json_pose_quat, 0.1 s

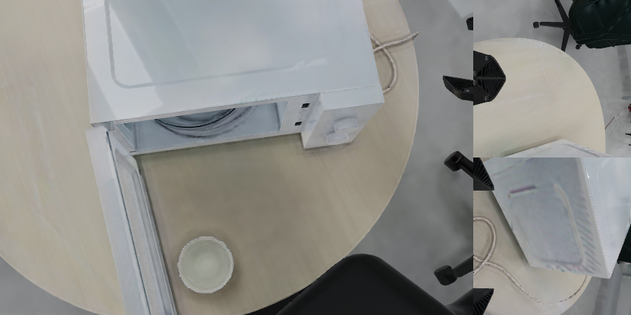R 295 -494 184, 74 43 -52, 52 -85 3, 108. L 464 315 246, 73 -28 -63, -38 -93 -3, 0. Camera 176 13 979, 19 -12 -97, -55 -84 0
{"right": {"position": [0.295, -0.494, 0.184], "rotation": [0.119, -0.838, -0.242, -0.474], "gripper": 0.108}, "left": {"position": [0.464, 0.315, 0.246], "rotation": [0.071, 0.885, -0.178, 0.425], "gripper": 0.000}}

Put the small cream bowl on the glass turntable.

{"right": {"position": [0.265, -0.477, 0.172], "rotation": [0.128, -0.830, -0.238, -0.487]}, "left": {"position": [0.457, 0.310, 0.255], "rotation": [0.073, 0.885, -0.200, 0.414]}}
